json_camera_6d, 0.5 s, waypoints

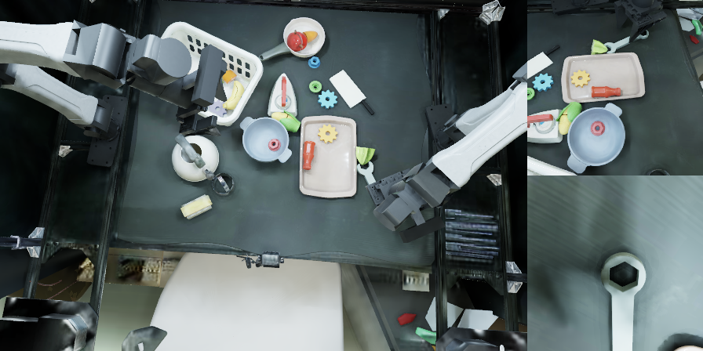R 299 22 909, 2 19 98, -92 38 -5, 64. L -92 -121 721, 74 24 63, -14 97 -21, 73. Camera 937, -1 -20 -98
{"right": {"position": [0.299, 0.022, 0.909], "rotation": [0.382, 0.906, -0.181, -0.924, 0.379, -0.052], "gripper": 0.064}, "left": {"position": [-0.092, -0.121, 0.721], "rotation": [0.659, -0.062, -0.750, -0.145, 0.968, -0.207], "gripper": 0.073}}

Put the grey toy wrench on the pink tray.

{"right": {"position": [0.297, 0.032, 0.924], "rotation": [0.382, 0.905, -0.187, -0.924, 0.376, -0.064], "gripper": 0.057}, "left": {"position": [-0.092, -0.121, 0.721], "rotation": [0.659, -0.062, -0.749, -0.145, 0.968, -0.207], "gripper": 0.073}}
